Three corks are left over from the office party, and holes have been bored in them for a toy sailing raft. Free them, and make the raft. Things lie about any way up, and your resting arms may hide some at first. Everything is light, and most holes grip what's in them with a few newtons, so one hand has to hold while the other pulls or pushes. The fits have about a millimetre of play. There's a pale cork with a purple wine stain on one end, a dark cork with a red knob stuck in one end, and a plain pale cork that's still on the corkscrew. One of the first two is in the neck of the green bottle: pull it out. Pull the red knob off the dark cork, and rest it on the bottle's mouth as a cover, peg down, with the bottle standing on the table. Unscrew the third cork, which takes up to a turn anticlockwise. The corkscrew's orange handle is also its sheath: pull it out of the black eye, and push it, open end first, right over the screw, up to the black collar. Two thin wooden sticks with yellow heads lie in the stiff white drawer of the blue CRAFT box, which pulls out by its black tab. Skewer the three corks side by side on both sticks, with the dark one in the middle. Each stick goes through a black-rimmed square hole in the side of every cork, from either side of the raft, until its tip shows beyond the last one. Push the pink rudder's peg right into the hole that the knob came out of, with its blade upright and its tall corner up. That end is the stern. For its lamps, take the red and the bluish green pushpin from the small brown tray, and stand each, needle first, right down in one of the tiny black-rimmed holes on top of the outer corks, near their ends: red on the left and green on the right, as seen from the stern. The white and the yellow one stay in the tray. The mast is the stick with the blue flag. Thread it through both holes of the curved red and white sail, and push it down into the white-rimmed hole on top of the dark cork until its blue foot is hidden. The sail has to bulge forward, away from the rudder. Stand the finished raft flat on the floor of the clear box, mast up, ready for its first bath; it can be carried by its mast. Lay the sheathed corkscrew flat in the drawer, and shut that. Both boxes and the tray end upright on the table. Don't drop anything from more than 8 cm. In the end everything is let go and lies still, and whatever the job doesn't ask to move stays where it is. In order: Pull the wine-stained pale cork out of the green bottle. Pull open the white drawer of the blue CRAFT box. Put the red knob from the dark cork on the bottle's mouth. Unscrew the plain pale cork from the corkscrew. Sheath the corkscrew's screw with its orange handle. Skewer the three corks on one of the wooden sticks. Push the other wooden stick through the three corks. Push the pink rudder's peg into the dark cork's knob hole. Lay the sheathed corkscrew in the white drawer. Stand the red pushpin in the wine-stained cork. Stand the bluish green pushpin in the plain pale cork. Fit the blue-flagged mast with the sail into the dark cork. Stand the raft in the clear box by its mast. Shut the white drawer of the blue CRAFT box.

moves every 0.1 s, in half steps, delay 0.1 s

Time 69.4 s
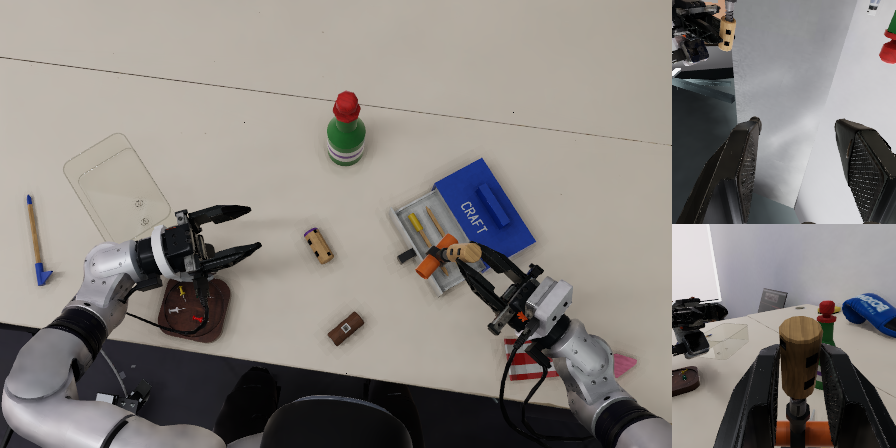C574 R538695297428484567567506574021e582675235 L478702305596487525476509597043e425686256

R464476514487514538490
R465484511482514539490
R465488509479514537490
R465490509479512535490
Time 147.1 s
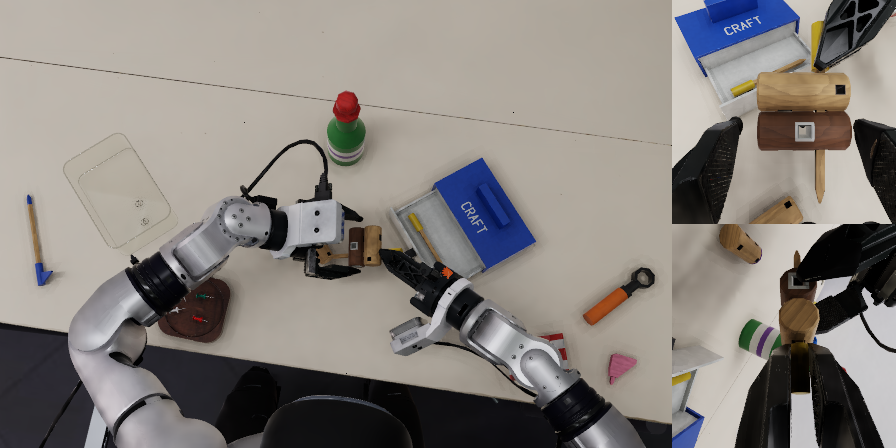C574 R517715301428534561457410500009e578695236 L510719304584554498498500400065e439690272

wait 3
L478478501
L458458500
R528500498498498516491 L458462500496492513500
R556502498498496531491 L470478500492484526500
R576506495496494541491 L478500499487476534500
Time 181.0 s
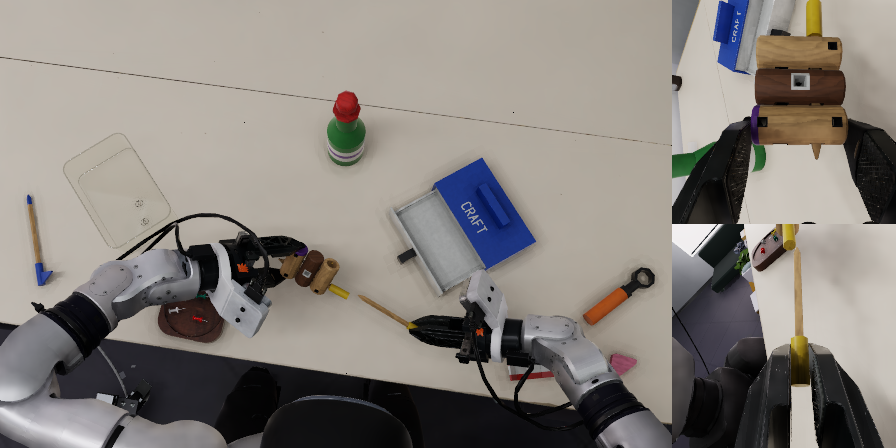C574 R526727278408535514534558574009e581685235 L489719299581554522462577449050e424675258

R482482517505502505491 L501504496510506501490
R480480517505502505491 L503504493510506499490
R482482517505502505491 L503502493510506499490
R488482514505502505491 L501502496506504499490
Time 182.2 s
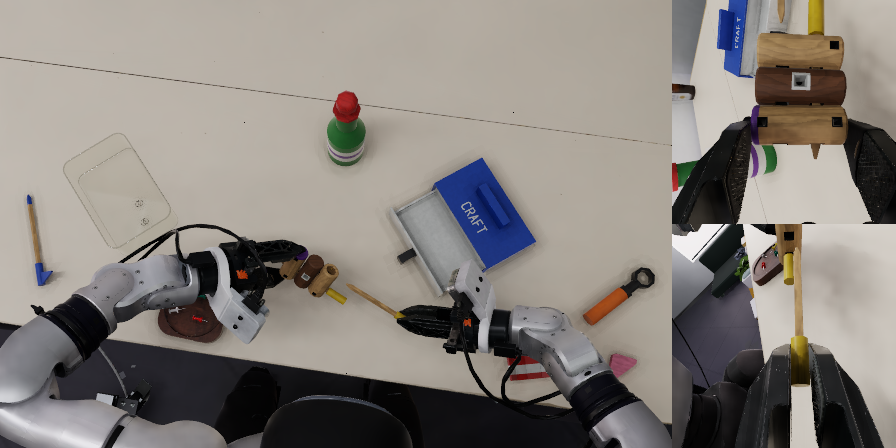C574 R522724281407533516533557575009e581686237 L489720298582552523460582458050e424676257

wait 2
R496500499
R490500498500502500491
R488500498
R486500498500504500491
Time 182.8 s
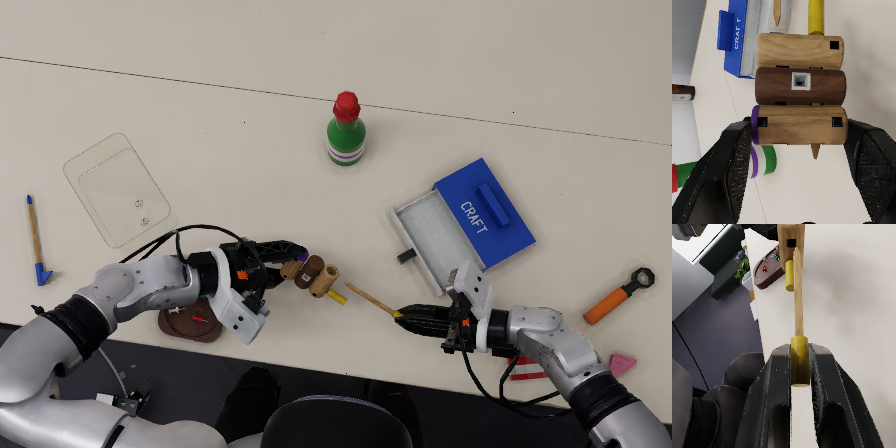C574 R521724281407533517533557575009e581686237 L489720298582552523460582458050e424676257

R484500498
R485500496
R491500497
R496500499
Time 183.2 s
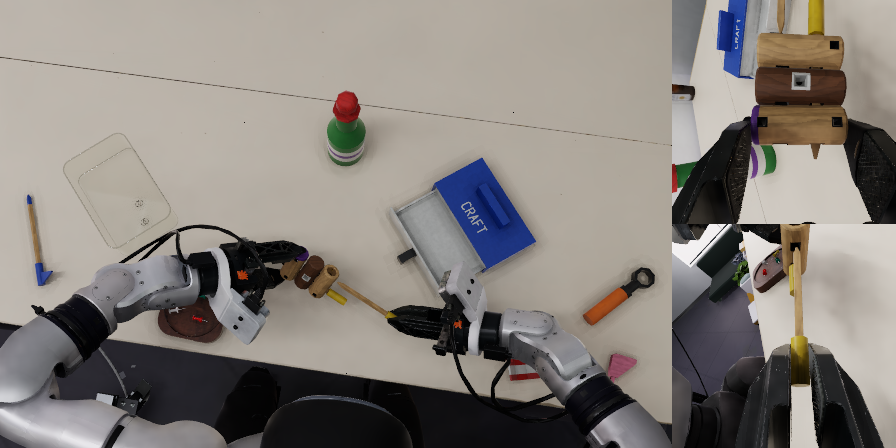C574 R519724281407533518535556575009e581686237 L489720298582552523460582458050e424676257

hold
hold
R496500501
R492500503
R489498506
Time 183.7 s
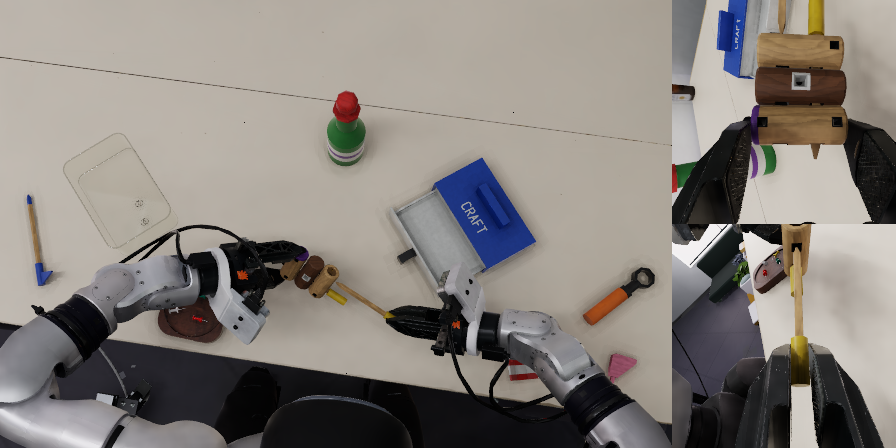C574 R519724281407532518535557575009e581686237 L489720298582552523460582458050e424676257

R487496508
R491498505
R489498508
R487498508
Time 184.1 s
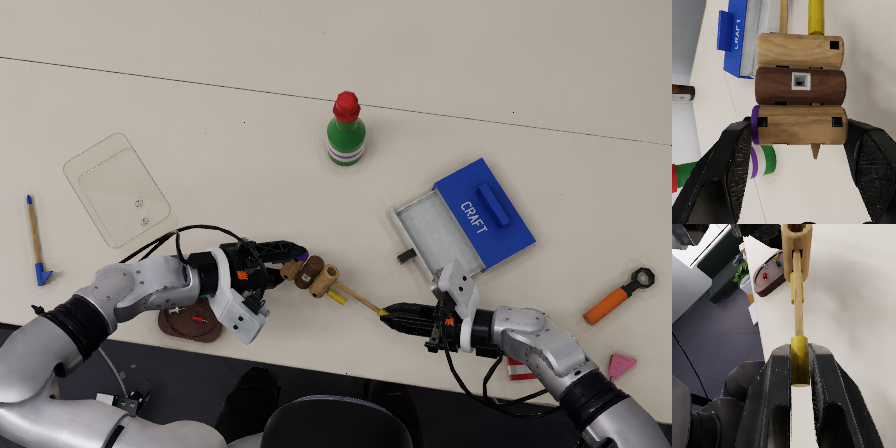C574 R517724282407532518535557575009e580687238 L489720298582552523460582458050e424676257

R489498508
R495500505
R498500502
hold
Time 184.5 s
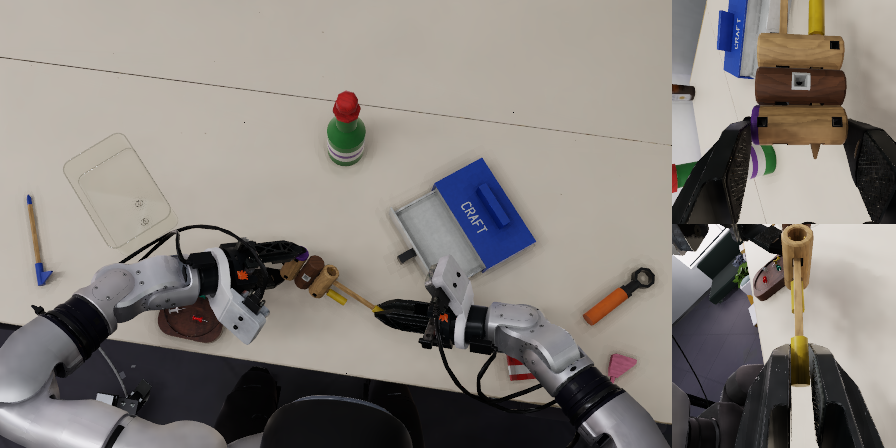C574 R515723283407532518534557575009e580688239 L489720298582552523460582458050e424676257

hold
R493498505502500498491
R487498510
R485496508
R491498505
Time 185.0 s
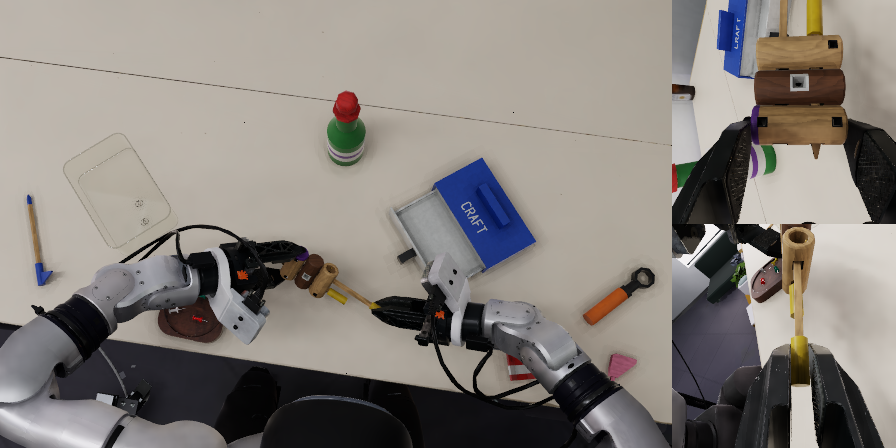C574 R514723284407533519535556575009e579689240 L489720298582552523460582458050e424676257

R491498505
R487496508
R485496510
R489498508
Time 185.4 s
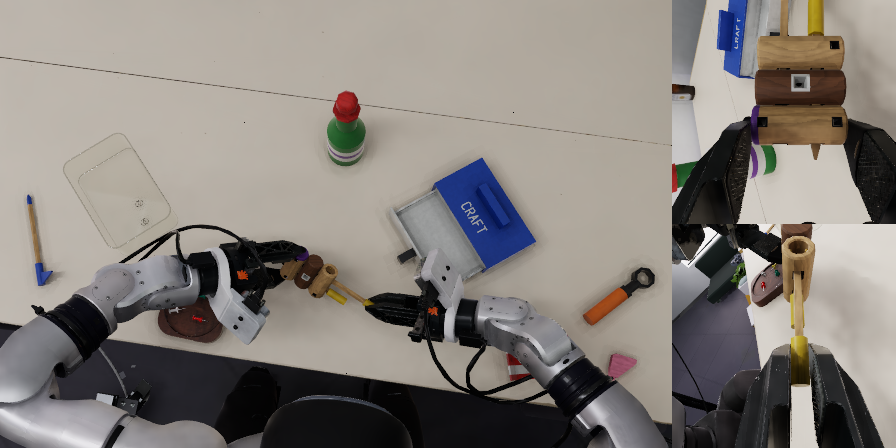C574 R512722285407533519535556575009e579689242 L489720298582552523460582458050e424676257

R493498505
hold
hold
hold
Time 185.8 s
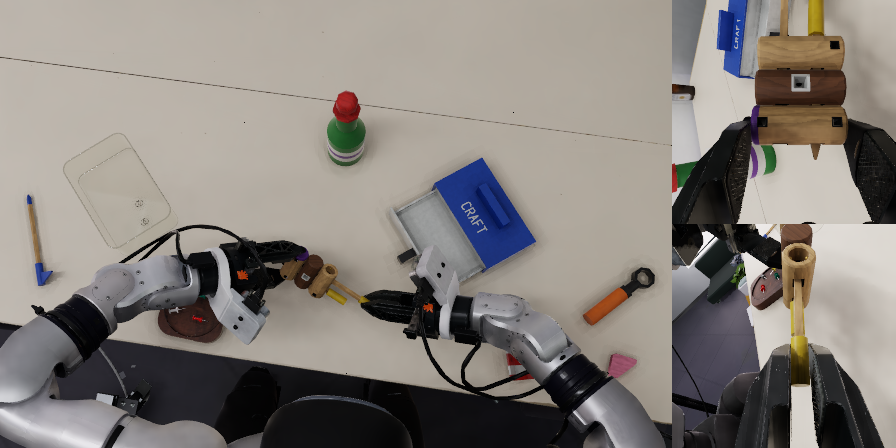C574 R511722286407533518535556575009e578690243 L489720298582552523460582458050e424676257

hold
R493498505
R487498508
R485496510
R491498507
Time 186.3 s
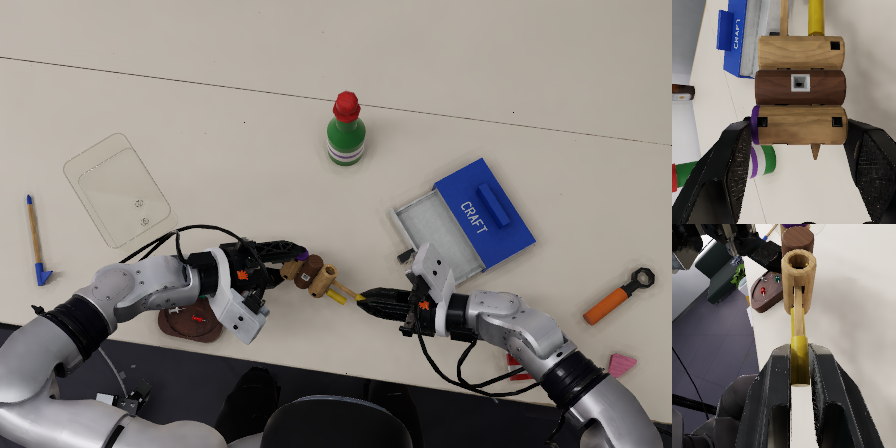C574 R509722287407533518535556575009e578690244 L489720298582552523460582458050e424676257

R491498505
R489498508
R487496508
R487498508
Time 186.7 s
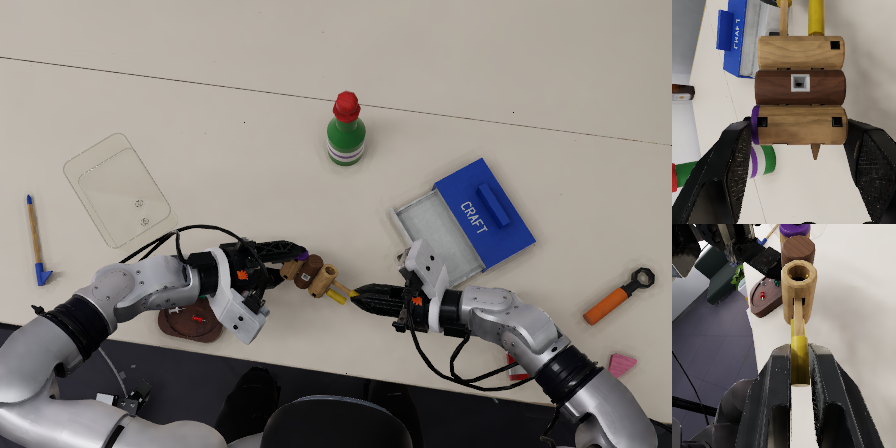C574 R507722288407533518535556575009e577691245 L489720298582552523460581458050e424676257

R493498505
R494498503 L504498497
R496496501 L505496495
R496496501 L505496495
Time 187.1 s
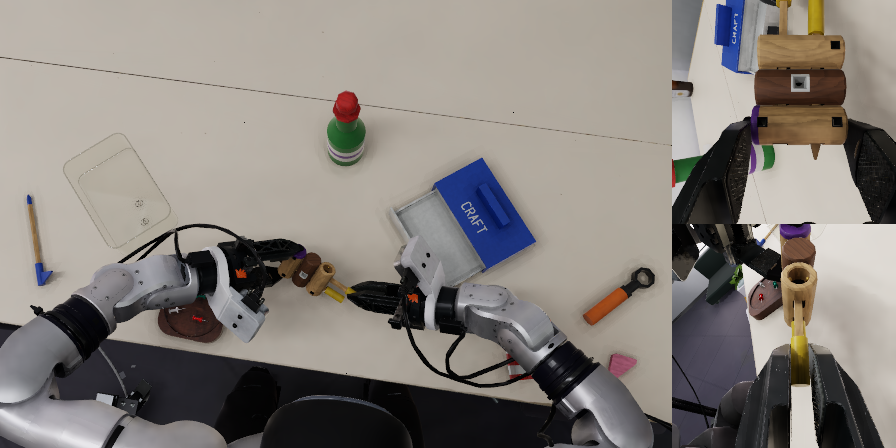C574 R506722288408534519535556575009e576692246 L489720299582553524460581458050e424675257

R498496500 L505496495
R498496500 L506496497
R496496501 L506496497
L504498497
L504498499
L499500504
R502502502 L497500507
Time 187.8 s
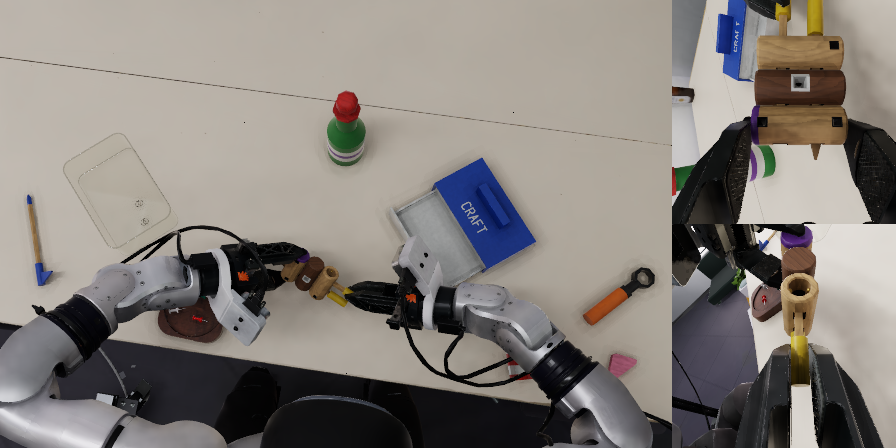C574 R505721288407533518534556575009e576692247 L490720298583552522460581458050e424676257

R502502502 L497500507
L497500505
R502502502 L497500505
R502502502 L497500505
L497500505
L496500503
R496500503 L496502503
R491500505
R487498506
R485496506
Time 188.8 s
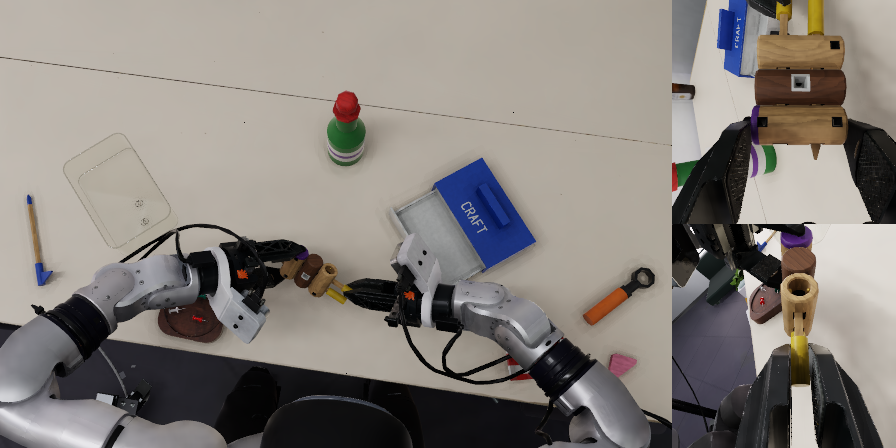C574 R505721289408533519535556575009e575692247 L489720299582552523460582458050e424676257

R482494505 L503500495
R481494505 L505500493
R484494502 L507500491
R490496501 L505500493
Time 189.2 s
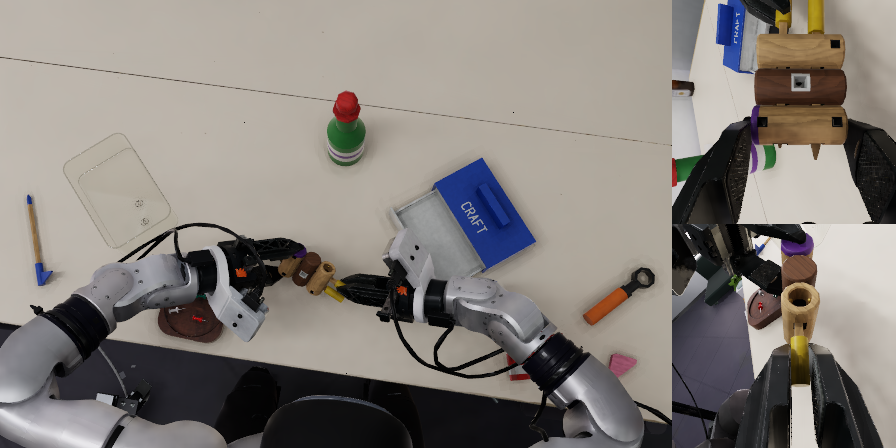C574 R503721291408534519536555575009e574692249 L489720299582552524460581458050e424675257

R494496499 L503500495
R496498499
R496498499
R496498499
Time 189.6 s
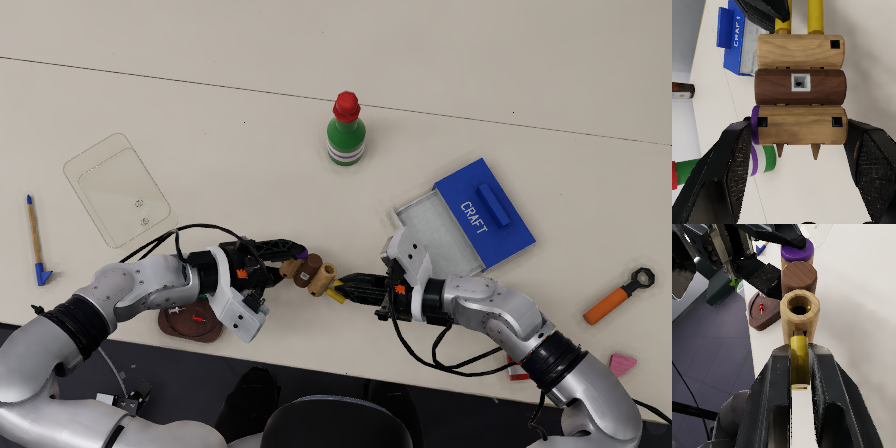C574 R502720291408533519535556575009e574693250 L489720299582552523460582458050e424676257

R496498499
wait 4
R500498498500500500514
R500498498500500500512
R500498498500498500509
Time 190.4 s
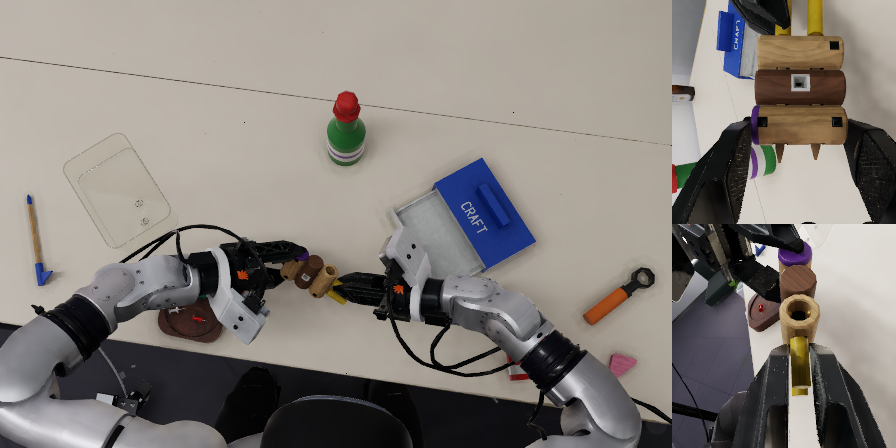C574 R502720291408534519536556575015e574693250 L490720298583551522460582458050e424676257

L493502509
L493502509
L493502507
R526486496 L495502505
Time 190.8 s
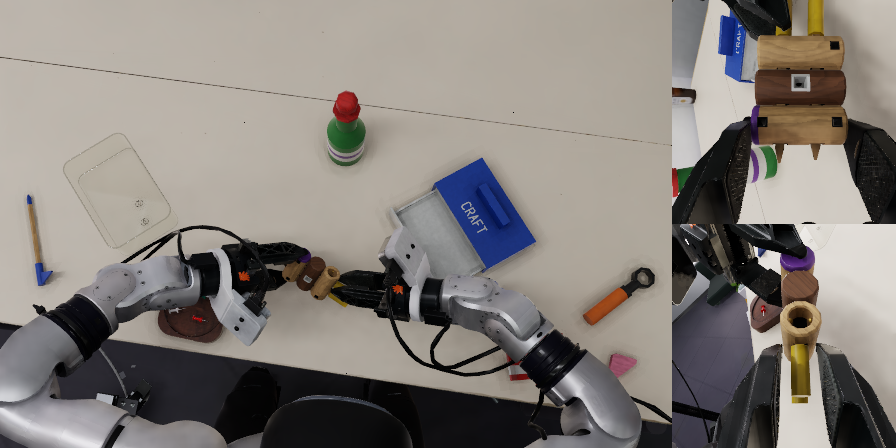C574 R501720291407533518535556575020e574692249 L490720298583551522460582458050e424676258

R551472490 L496500503
R555470490494508487500
R541478488488510475500
R544490485483514466507
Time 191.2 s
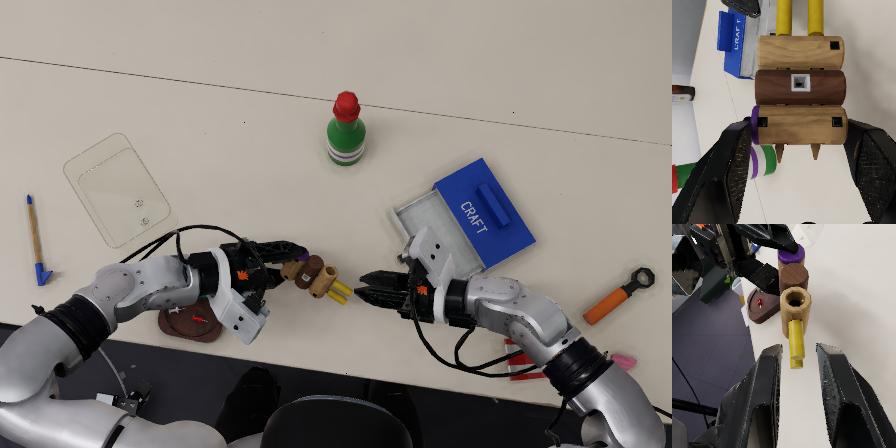C574 R510717290410539520540555573020e578686246 L489720298582552523460582458050e424676257

R558496485483516464507
R574502483481518464508
R576502481481518468505
R558502485487514478500
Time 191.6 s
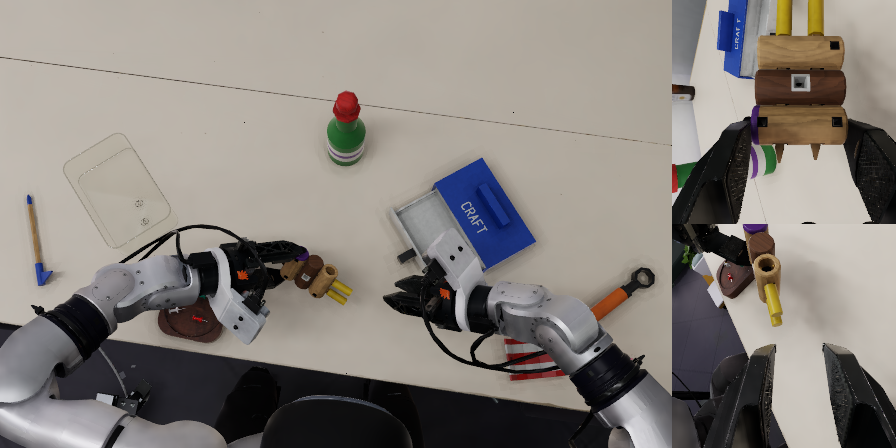C574 R521716288423560524559550563028e581677243 L489720298582552523460582458050e424676257

R560502485487514480500
R569504486487514480500
R577504487487516478500e504478471
R577506487487516480507
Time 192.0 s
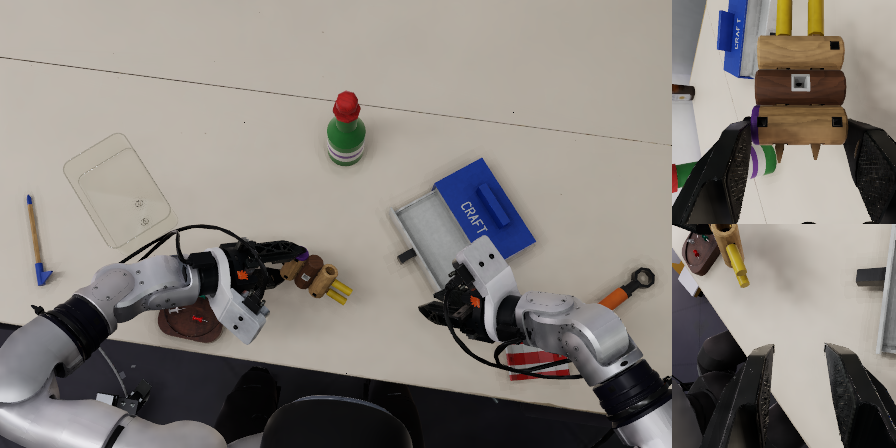C574 R532716284434572524570546554029e582671238 L489720298582552523460582458050e424675257

R583508486489518477507
R593508488488518475505
R561508491491512483500
R563510491492514485500
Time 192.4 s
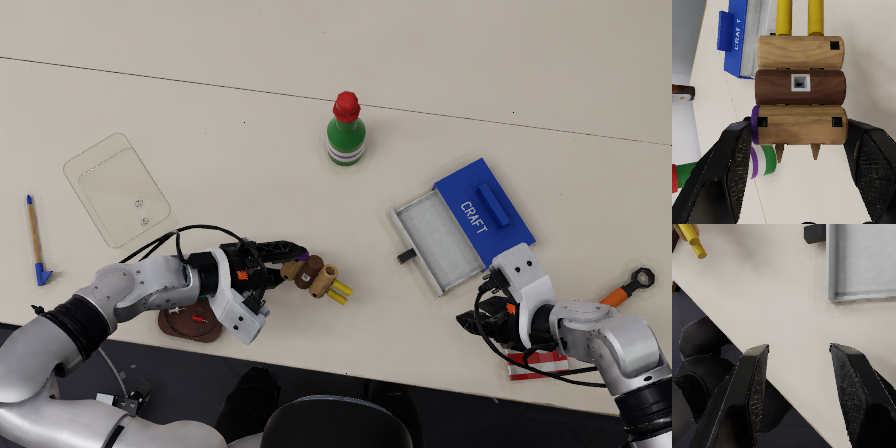C574 R545717282445580523579541545036e582667233 L489720298582552523460582458050e424675257

R575512487489516483500
R595514484487520478500
R569512488489516483500
R571514485489516483507
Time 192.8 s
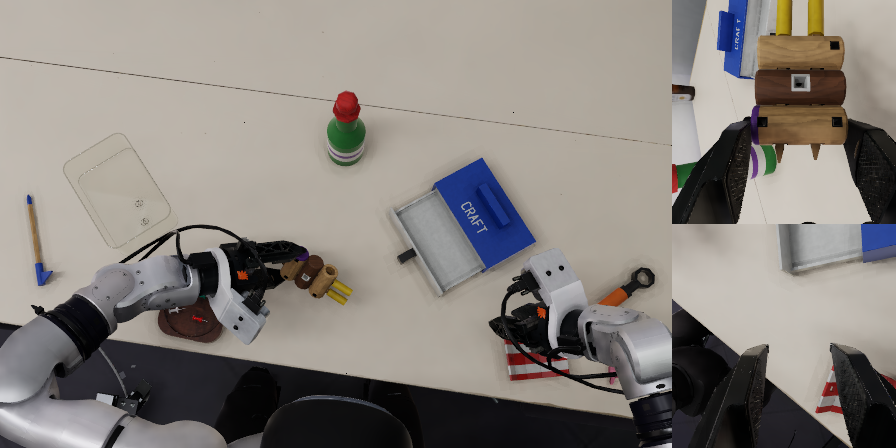C574 R556718280454586523586536537036e582665231 L489720298582552523460582458050e424675257

R578516482487518482507
R598518479485522478505
R575514485489518483500
R574514483487520484500
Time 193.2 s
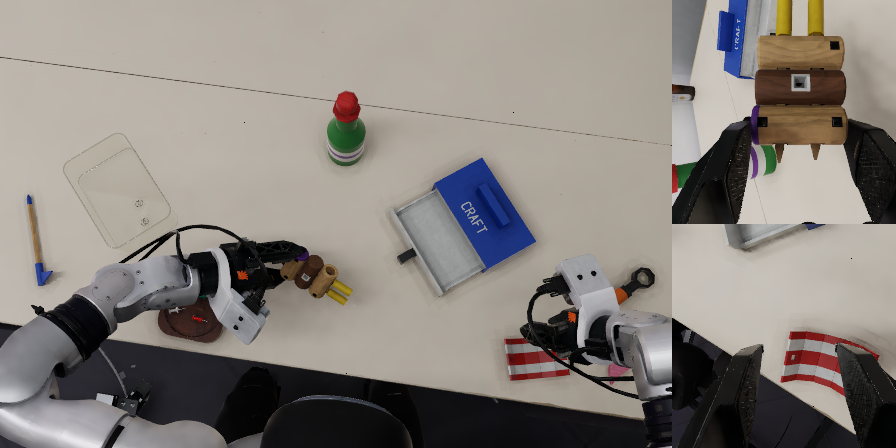C574 R567720278463591521591531527042e582664230 L489720298582552523460582458050e424675257

R582516480485522482500
R592518476485526478500
R595518476483528478505
R595520476483530478505
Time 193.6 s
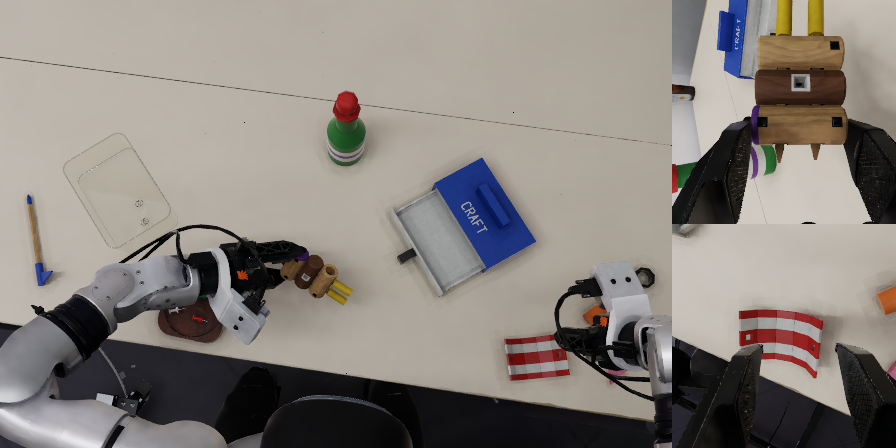C574 R578722275473595518596524515044e582665230 L489720298582552523460582458050e424675257

R586518477483526480500
R580516478485528480500
R574516479483528480500
R565516478485528482500
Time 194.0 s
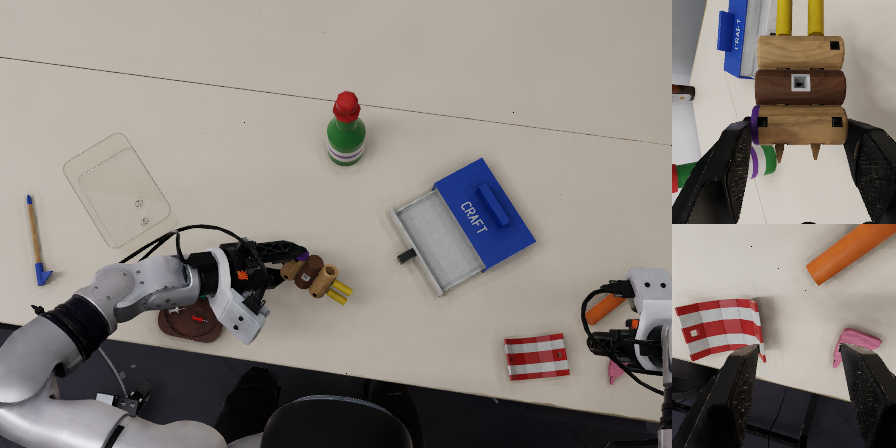C574 R590725273484598513599516500047e582667233 L489720298582552523460582458050e424675257

R558516479485528482500
R551516478485528484500
R544514481486526486500
R540508482488522488500
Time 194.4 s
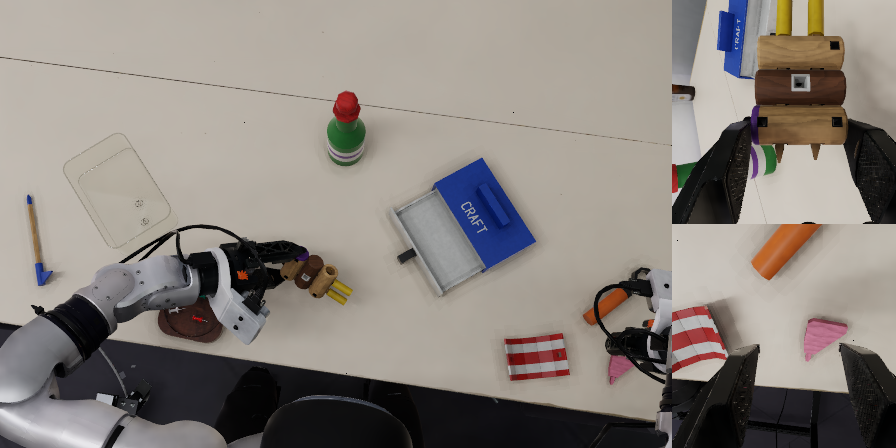C574 R597728272492599508598509485047e582670237 L489720298582552523460582458050e424675257

R530510483490518489500
R526514484490516489500
R520516487491516491500
R516516487491516493500
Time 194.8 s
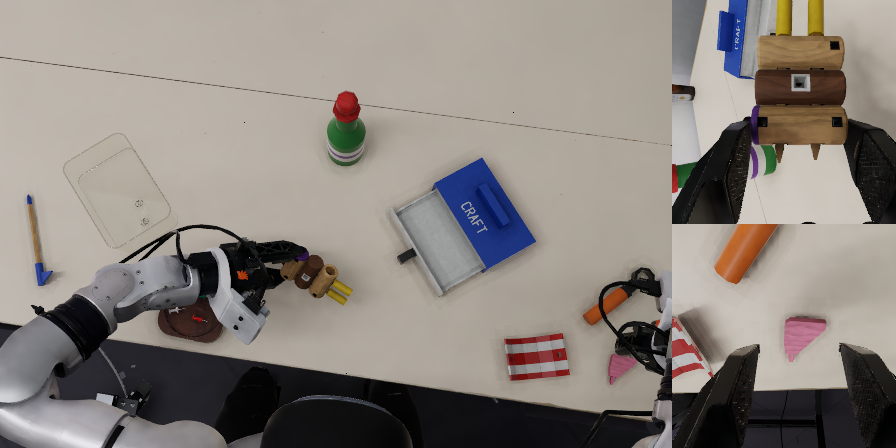C574 R600730271497600503597504476047e582672239 L489720298582552523460582458050e424675257

R516514485493516493500
R514508488495510495500
R510504488497506496500
R511502490497504496500
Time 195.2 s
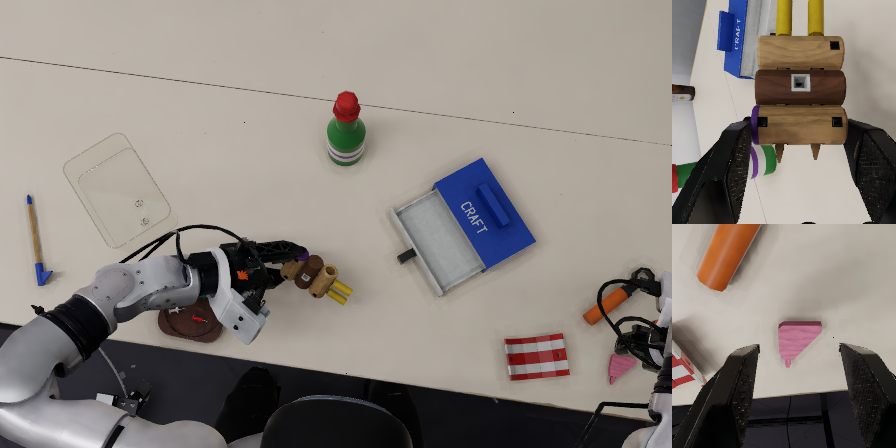C574 R601732270499600501596501471047e581674241 L489720298582552523460582458050e424675257

R509500491
R511500490497504496500
R509500491
R507500491
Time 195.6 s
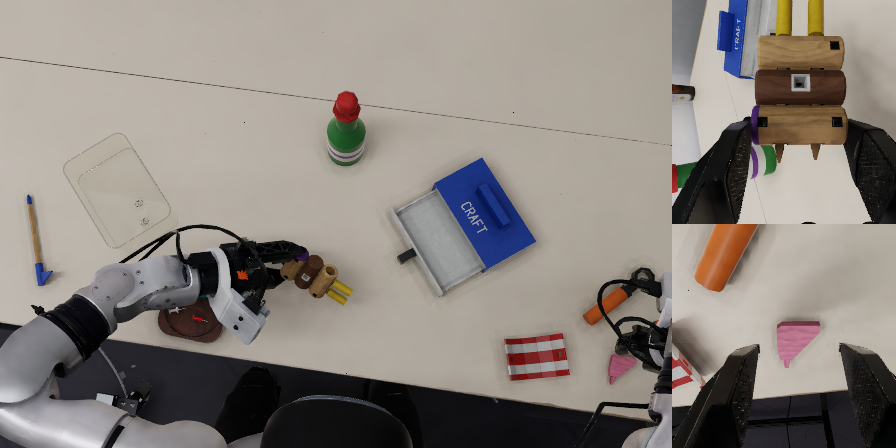C574 R602733270500600501595500470047e581674240 L489720298582552523460582458050e424675257

R505500493
R503500495
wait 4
R498516498
R495528497498498500500
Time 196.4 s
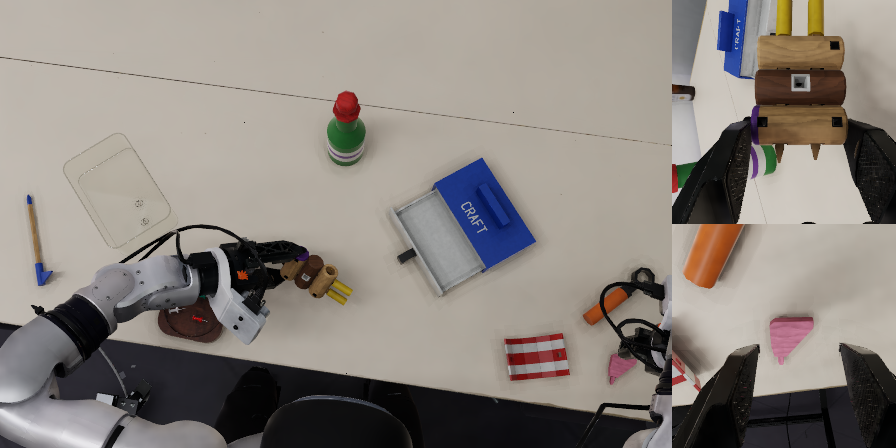C574 R603733269501600500595499469047e581674240 L489720298582552523460582458050e424675257

R492530503
R491526507502496502500
R495522505
R495518505
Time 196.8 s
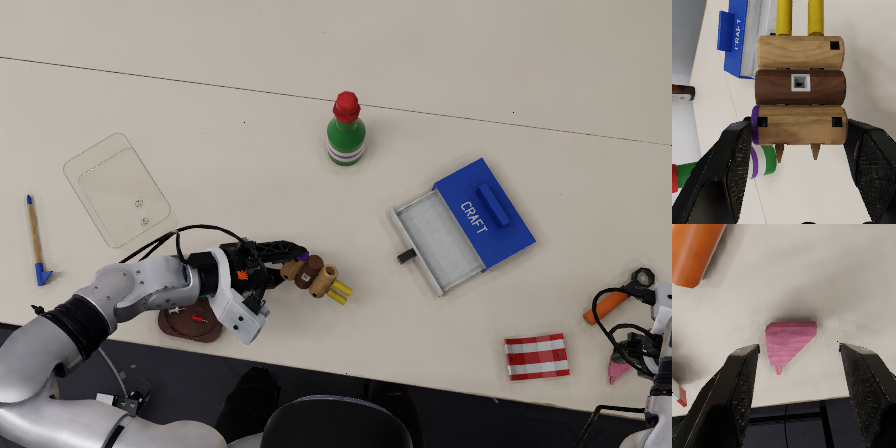C574 R602738268501600498595499470047e581677240 L489720298582552523460582458050e424675257

R493516507502496502500
R493516505
R495516505
R495512505
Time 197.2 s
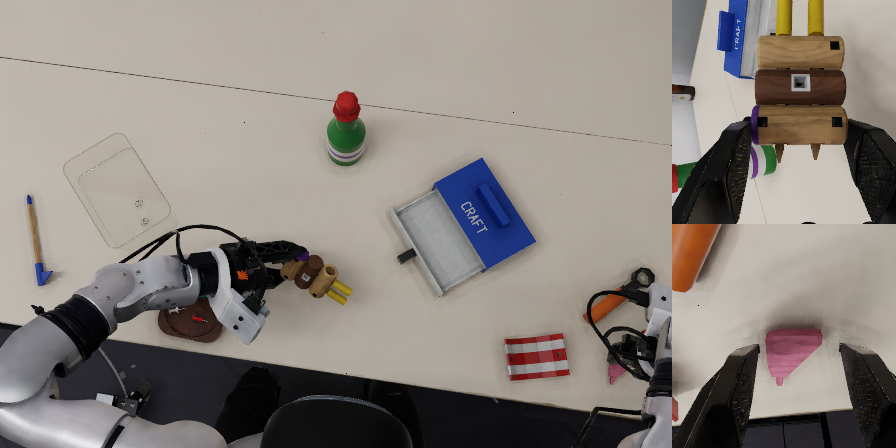C574 R602741268501600499596499471047e581678240 L489720298582552523460582458050e424675257

R497510505
R496506503
R497504505e500492502
R497502505502498502460e500490502
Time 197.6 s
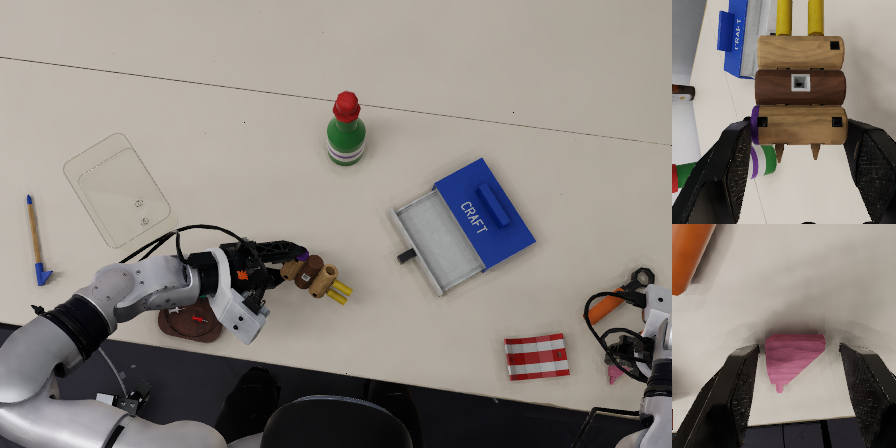C574 R601742268501600499596499471047e581679240 L489720298582552523460582458050e424675257

R496502501500498502460
R498502498500500500466
R496502501500500500468
R496502501500500500468
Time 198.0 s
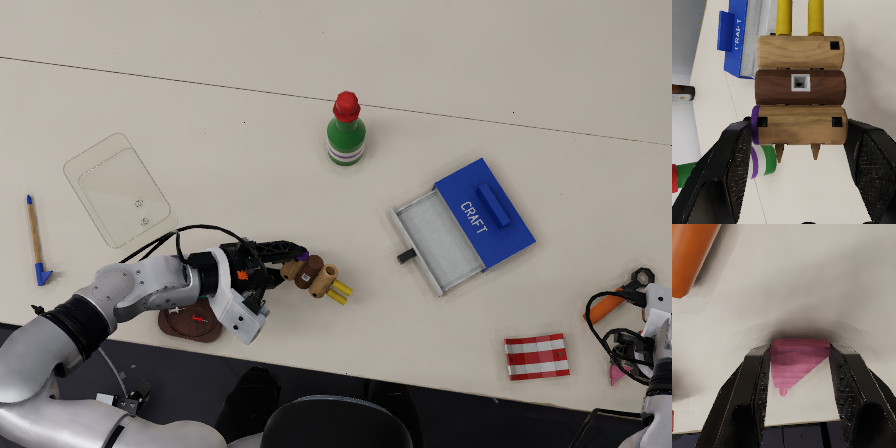C574 R602742268501600500596499471032e581677240 L489720298582552523460582458050e424675257

R496502501500500502468
hold
hold
hold
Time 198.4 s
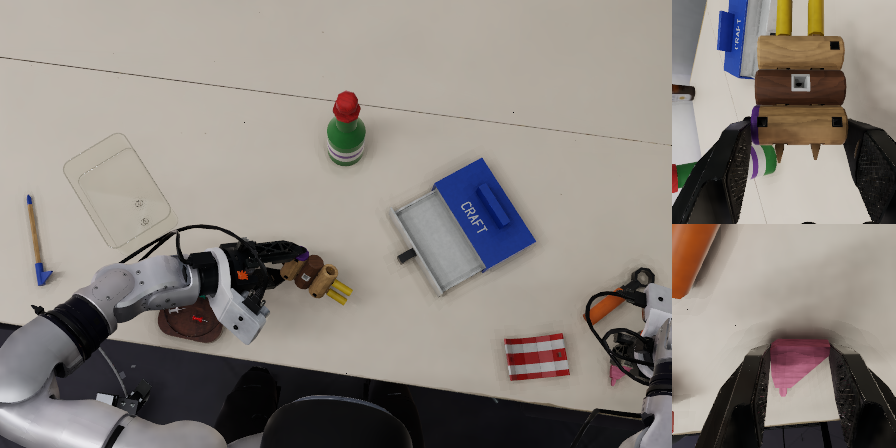C574 R602742268501600500596499471032e581677240 L489720298582552523460582458050e424676257

hold
R498478500501496496490 L506504499485496496490
R498456500503492493490 L512506498471490492490
R498454502508482483490 L518508497462488489490
R499468504510474474490 L518508497460486490490
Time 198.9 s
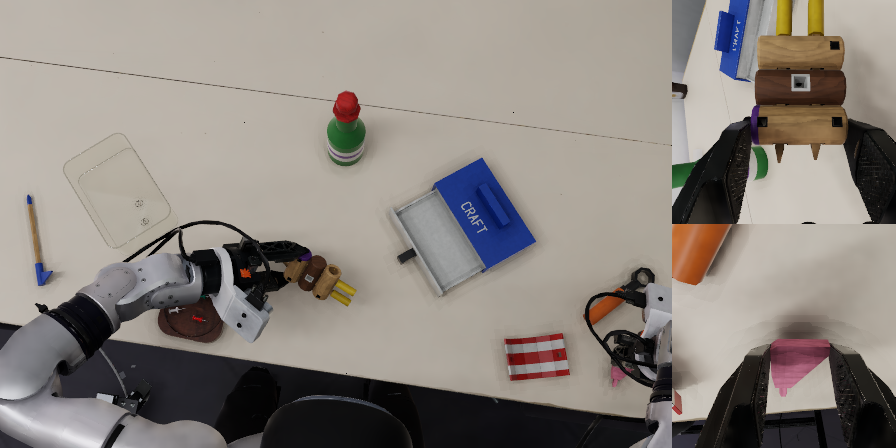C574 R601739267504600500597497474032e582675237 L491720297583552520464578449050e424677258

R492476511514466474490 L518510497460486490490
R487476522518462473490 L518510497458486490490
R487476520520462473490 L520510499458486490490
R489476518520462473490 L522508499460486490490
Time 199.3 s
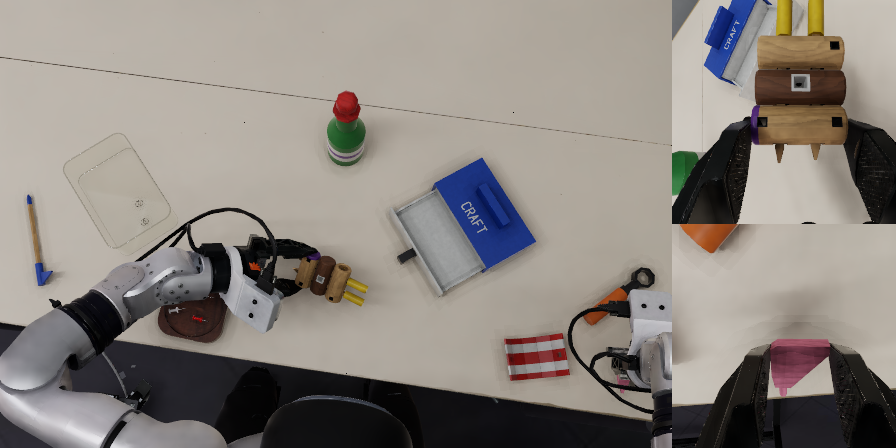C574 R601735266519598507598482493032e582669230 L494722297585551514473565429050e426679260

R483478521521462477490 L522508497460486490490
R483478519520462475490 L522508497460486490490
R480482513521462477490 L522508497460488490490
R478482513521460477490 L520508499460488490490
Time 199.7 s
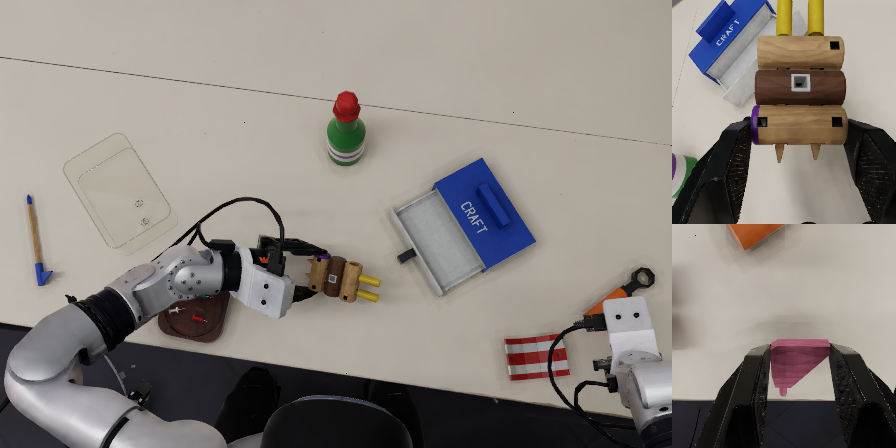C574 R598732267529593522594468511032e580660225 L498724296587548509483546413050e427682262

R478484513521458477490 L518508499458486490490
R477482511521458477490 L518506497458486490490
R475484508519458479490 L512504498475492494490
R473484506519458481490 L506500499490498498490
